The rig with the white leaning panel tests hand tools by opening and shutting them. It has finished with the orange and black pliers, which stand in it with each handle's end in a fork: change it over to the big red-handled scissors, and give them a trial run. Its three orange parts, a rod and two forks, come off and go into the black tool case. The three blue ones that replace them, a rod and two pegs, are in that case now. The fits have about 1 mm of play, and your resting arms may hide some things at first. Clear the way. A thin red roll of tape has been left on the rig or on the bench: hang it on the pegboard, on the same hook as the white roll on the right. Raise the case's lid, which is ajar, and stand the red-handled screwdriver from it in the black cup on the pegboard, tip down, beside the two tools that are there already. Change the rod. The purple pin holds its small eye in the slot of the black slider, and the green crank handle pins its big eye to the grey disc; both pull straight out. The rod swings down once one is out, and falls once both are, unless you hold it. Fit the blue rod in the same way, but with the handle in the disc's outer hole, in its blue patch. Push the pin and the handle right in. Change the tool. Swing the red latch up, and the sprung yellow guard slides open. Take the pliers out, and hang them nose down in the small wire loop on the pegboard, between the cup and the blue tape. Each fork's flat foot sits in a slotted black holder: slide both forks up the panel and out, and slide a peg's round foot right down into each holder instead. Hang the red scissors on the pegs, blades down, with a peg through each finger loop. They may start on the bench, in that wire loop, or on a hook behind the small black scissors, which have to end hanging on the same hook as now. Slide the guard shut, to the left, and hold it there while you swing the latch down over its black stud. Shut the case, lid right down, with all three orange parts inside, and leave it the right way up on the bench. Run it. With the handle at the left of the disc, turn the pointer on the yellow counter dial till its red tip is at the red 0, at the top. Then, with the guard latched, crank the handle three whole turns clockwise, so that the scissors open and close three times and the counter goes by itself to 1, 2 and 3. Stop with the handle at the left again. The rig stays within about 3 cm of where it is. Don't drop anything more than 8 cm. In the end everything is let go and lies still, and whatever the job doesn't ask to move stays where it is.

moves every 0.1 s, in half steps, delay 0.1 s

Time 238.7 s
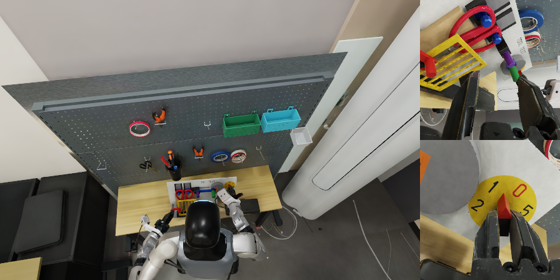C555 R526786374491537592583451528010e550765291 L453777337545521587550414495036e432744258

R498500501492526570491
R497500499492522560491e457512486
R497500499495514542491
R499500498497510528491
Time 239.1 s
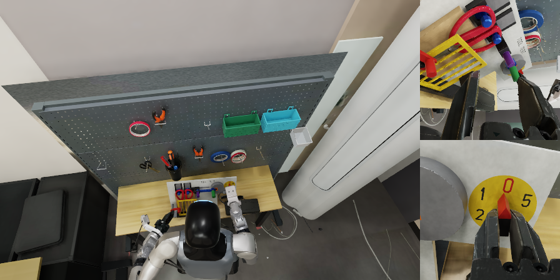C555 R527786375491538592599491514010e543767288 L453777337545521587550414495036e432744258

R496500498500504514491
R496500498500502507490
R494500499
R496500498
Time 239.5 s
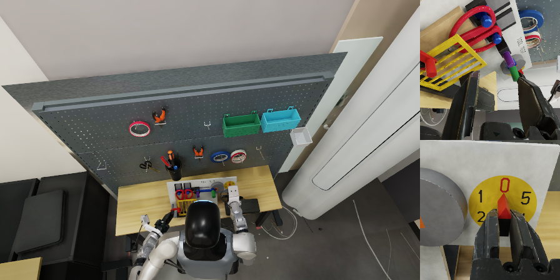C555 R527786375490538592599499511010e540768287 L453777337545521587550414495036e432744258

R496500498
R494500499
R496500498
R496500498
R494500499
R494500499
R496500498
R496500498
R494500499
R496500498501500502530
R496500498501500502530
R493500497501498502523
R491502497498498501505
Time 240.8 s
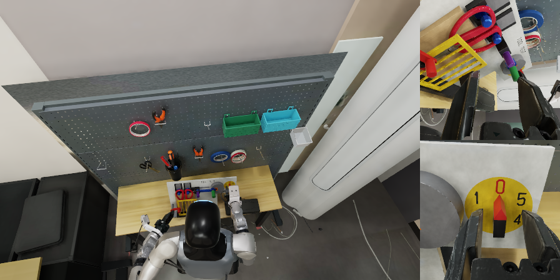C555 R528786375491538592600500510036e540768287 L453777337545521587550414495036e432744258

R492498484
R494494473
R487482456501492490500
R479476444503486479500
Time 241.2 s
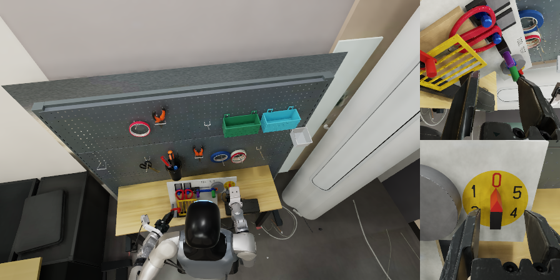C555 R529786372492539592600498509039e542767285 L453777337545521587550414495036e432744258

R455478448509468448500
R437482460514454423500
R427488467518442408500
R428494464518438408500
